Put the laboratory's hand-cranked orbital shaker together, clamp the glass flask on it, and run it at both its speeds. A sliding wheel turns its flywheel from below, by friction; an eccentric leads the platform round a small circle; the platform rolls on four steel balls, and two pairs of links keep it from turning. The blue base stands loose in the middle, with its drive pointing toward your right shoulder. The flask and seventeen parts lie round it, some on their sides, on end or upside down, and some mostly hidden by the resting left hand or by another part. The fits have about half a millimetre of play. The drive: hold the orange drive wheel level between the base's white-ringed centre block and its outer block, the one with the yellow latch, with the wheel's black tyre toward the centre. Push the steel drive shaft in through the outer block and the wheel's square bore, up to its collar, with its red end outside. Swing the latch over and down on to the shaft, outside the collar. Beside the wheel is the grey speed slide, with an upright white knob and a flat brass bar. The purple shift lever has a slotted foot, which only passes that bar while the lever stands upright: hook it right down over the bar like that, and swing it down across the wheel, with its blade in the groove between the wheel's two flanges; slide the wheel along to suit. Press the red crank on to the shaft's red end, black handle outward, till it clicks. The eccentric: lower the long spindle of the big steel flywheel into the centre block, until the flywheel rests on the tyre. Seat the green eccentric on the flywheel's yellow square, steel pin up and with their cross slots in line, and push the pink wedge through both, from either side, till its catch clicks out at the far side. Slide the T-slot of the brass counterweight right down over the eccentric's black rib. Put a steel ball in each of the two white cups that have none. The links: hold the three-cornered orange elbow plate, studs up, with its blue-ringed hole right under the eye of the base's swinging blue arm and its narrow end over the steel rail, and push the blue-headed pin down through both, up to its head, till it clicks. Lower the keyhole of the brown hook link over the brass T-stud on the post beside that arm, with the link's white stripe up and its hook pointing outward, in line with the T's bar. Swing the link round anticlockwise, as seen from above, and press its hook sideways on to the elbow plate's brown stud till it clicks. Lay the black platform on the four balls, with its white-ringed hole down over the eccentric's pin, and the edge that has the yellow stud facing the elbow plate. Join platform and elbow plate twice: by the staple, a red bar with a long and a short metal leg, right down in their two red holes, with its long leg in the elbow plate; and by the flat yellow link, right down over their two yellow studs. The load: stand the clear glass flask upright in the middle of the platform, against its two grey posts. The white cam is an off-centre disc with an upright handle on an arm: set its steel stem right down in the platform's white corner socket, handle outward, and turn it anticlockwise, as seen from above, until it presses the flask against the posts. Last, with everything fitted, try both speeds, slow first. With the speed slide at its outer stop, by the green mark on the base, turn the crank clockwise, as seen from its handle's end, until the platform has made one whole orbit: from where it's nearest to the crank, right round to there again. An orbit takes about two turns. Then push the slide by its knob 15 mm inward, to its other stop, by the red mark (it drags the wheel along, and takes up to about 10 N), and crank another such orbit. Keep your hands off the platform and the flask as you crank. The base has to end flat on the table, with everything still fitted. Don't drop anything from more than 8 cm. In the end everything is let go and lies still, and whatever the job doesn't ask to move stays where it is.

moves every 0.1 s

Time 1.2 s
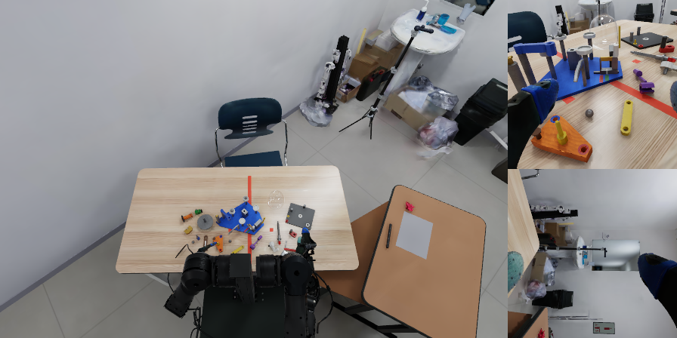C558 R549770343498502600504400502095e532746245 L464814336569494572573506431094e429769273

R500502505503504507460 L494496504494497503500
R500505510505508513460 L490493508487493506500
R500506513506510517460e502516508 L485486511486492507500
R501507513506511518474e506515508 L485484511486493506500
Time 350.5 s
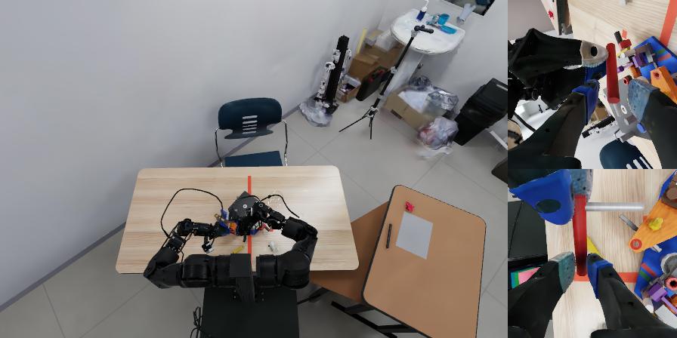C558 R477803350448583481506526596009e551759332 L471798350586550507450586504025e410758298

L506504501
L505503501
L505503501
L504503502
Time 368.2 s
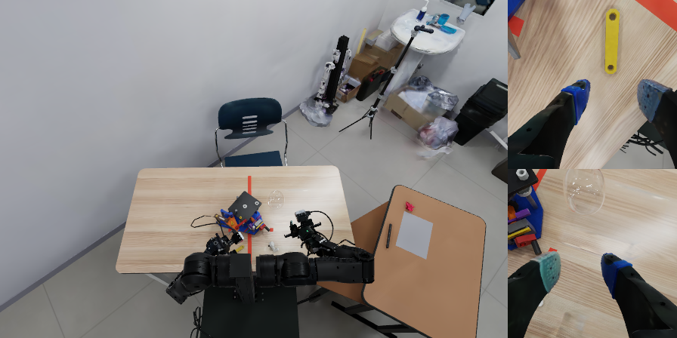C558 R546791362477564573595499531033e586720296 L472827338525595517555500417041e427773286

L502507501499500502500
L502507501498500502500
L503507502
L501506502499500502500
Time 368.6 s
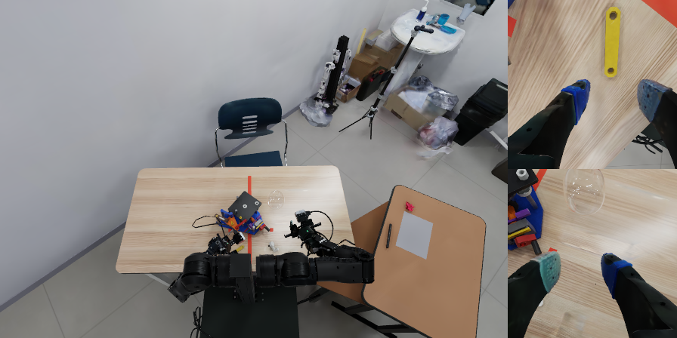C558 R546791362477564573595499531033e586720296 L472830338522596515555500417041e429774287

L501503501
L502500501
hold
hold
hold
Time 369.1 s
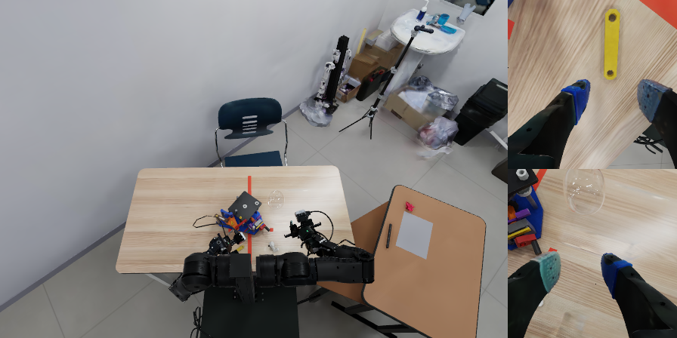C558 R546791362477564573595499531033e586720296 L473830338522596514555500416041e430774288

L502507502499500500488
L505513503499500499488
L506514504499500499493
L506510503
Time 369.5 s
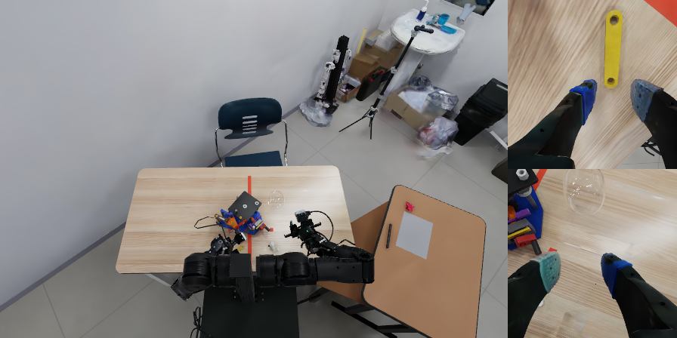C558 R546791362477564573595499531033e586720296 L474835339522597513556498417030e431775289

L504508503
L504507502
L503507502
L503507501
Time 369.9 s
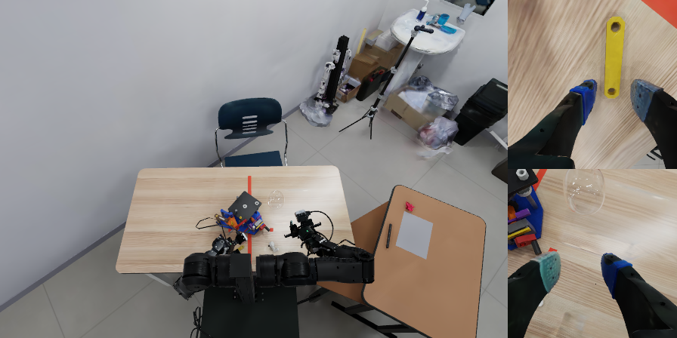C558 R546791362477564573595499531033e586720296 L475838339522597513556498417030e433776290

L502505501
L502504501
L502504502
L502503502500500500470
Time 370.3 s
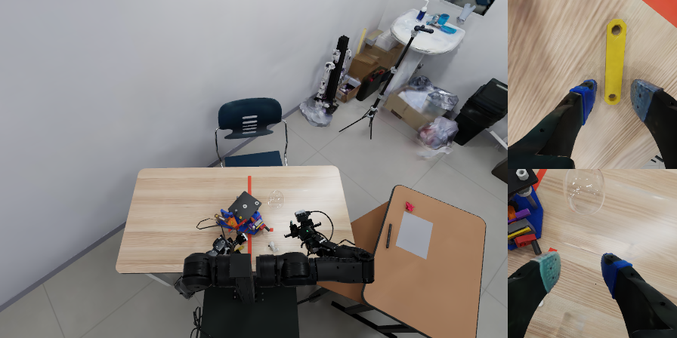C558 R546791362477564573595499531033e586720296 L475840339522597513556498417023e433776290

L502501501500500500470
L500501500500500500483
L499500500500500500487
L499501500500500500487
L499501500500500500487
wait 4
L498489496499500500490
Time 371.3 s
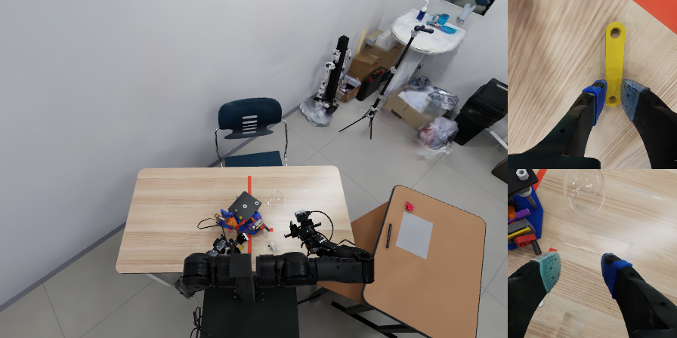C558 R546791362477564573595499531033e586720296 L476839339522597512555498417013e434776291

L495477493498500501490
L498460504500499500490
L499452517502499500490
L503449525503499499490
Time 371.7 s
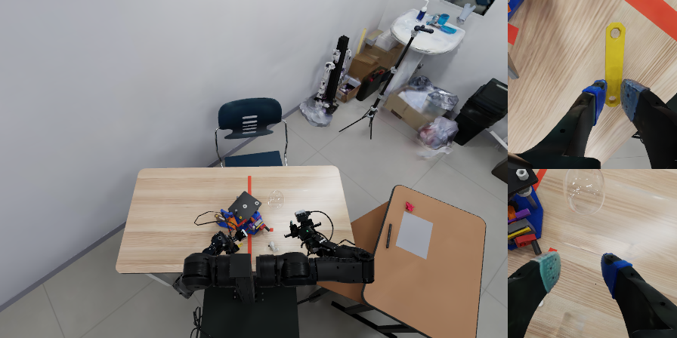C558 R546791362477564573595499531033e586720296 L474826341520597510556497417013e432776293

L504449528503499499490
L504451530503498498490e486490544
L503452533504498498490e468473560
L495455539505501502490
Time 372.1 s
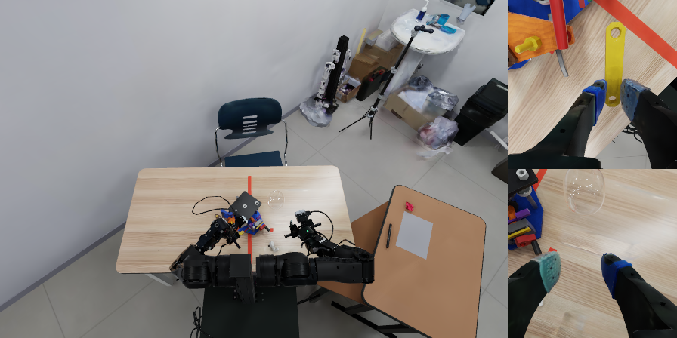C558 R546791362477564573595499531033e586720296 L477809350523597511559495419013e427771308

L491456545505500503490
L494470544504498502490e491469544
L495484539504498502490e497477531
L497492530502498501490
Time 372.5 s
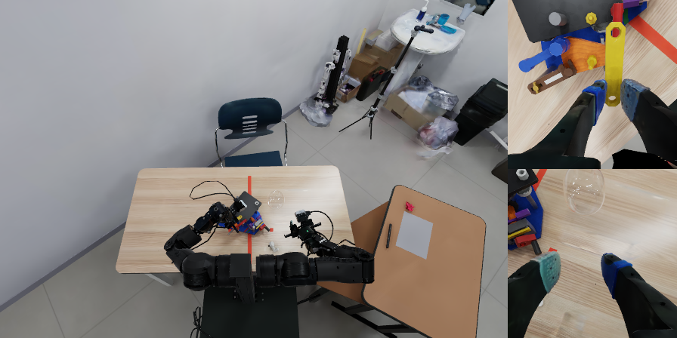C558 R546791362477564573595499531033e586720296 L474800365521597515561499421013e423761323

L499494521
L502501511
L503507505e496490507
L503510501e494488506
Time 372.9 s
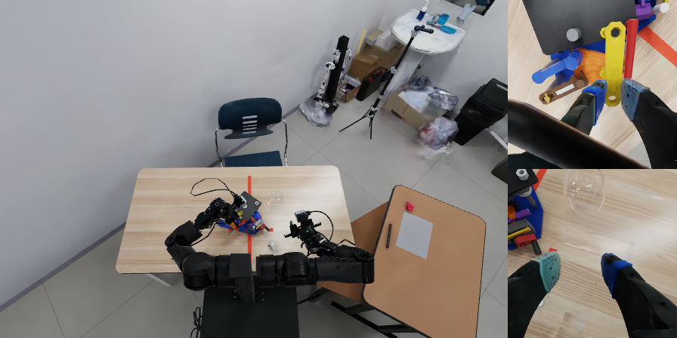C558 R546791362477564573595499531033e586720296 L475801369522596515561498420013e424759326

L498507502
L497505503501499501490
L499506502
L500507501e497493503
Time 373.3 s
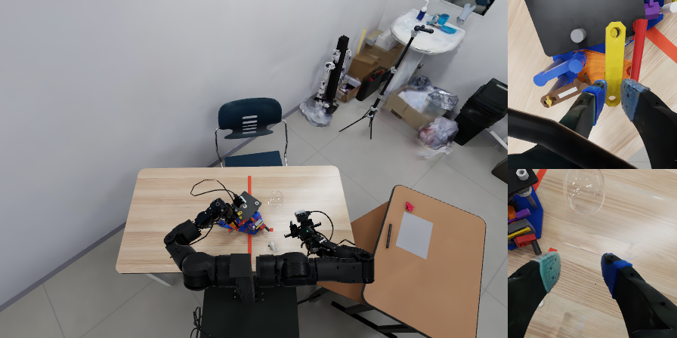C558 R546791362477564573595499531033e586720296 L475804370521596516562499421013e423757327

L501507500e497492504
L499502501
L499499502
hold
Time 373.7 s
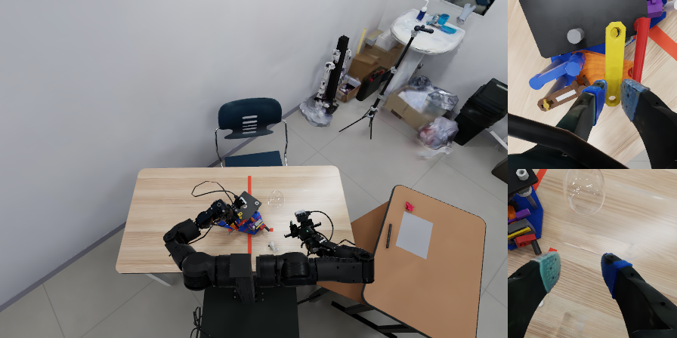C558 R546791362477564573595499531033e586720296 L475806370520597516561500421013e422756328

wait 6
L502501500
L503503500501500499490
L503505500
L501508499
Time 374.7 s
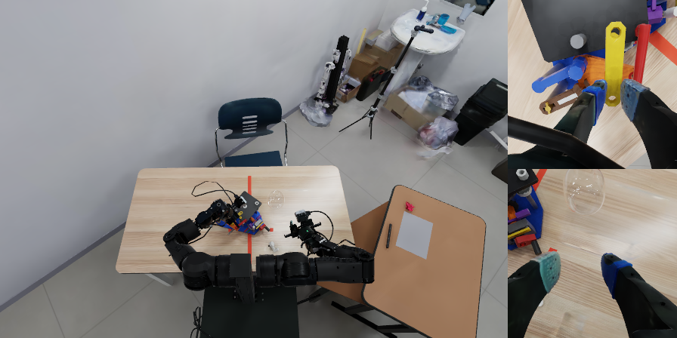C558 R546791362476564573595499531033e586720296 L475806371522596517562500421013e422756328

L500509498
L500507497
L502505497e500497502
L502503497e500497502
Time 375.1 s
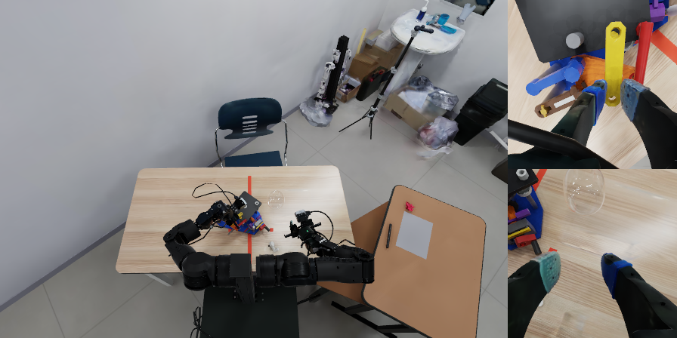C558 R546791362476564573595499531033e586720296 L475808370522596516561500421013e422756327

hold
hold
hold
hold
